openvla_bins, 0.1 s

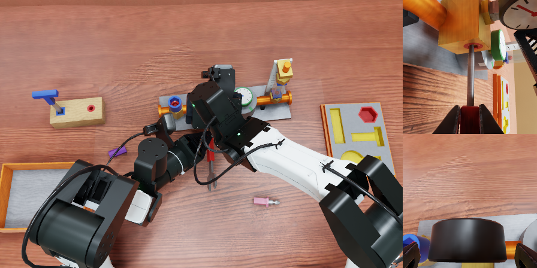R 15 -81 864, -20 -45 87, 98 -4 21, 74. L 10 9 880, 67 -50 55, 43 -34 -84, 15. Camera 896, -2 -35 -94

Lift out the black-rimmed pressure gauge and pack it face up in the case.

128 128 128 128 128 128 178 128 128 128 128 128 128 0
